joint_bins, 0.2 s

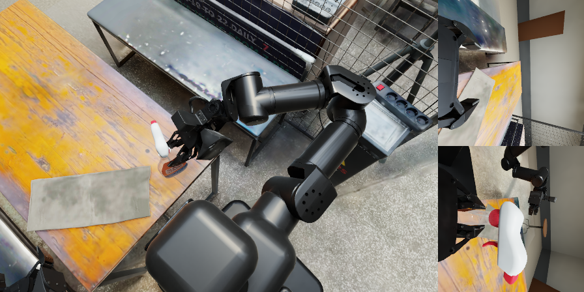R joints -119 -94 119 -143 -78 29 26, 331 -133 181, 27 82 -51, 95 -32 -1, 35. L joints 1 9 26 -147 -7 72 -48, 462 332 148, 94 -24 -25, -25 -97 0, 105. Camera 47 -25 954, 23 -28 -93, -77 -64 0

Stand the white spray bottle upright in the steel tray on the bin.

128 125 127 128 129 129 128 0 128 128 128 128 128 128 128 255
